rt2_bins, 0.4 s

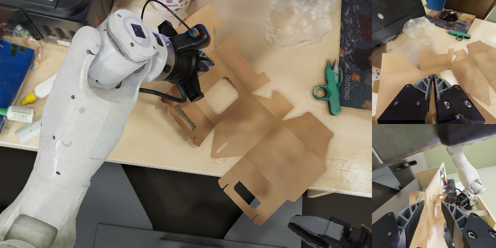R 141 -164 89, 28 91 -31, 27 23 93, 36. L 405 24 74, 31 -54 -78, -86 -51 0, 0. Camera 105 22 811, 24 3 -97, 13 -99 0

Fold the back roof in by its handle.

0 126 130 126 127 127 133 143 129 125 125 128 128 124 255
